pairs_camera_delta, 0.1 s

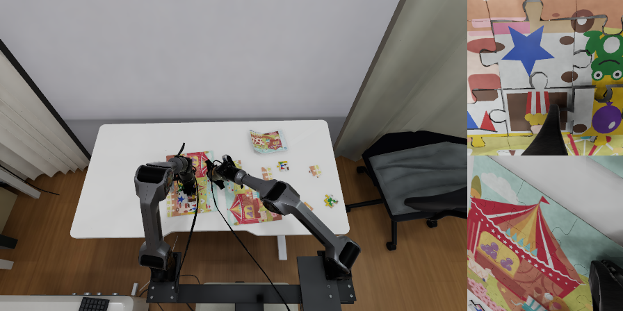R -108 96 1247, -34 17 92, 49 87 2, 0. L -195 142 1221, 2 50 87, -12 -86 50, 59. Camera 1144, -2 -50 -87

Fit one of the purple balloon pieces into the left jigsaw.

R: position x=+2 y=+8 z=+9 rotation rx=-0.6 ry=+0.1 rz=+0.1 | L: position x=+1 y=+1 z=+1 rotation rx=+0.1 ry=+0.0 rz=+0.0 grip=-2
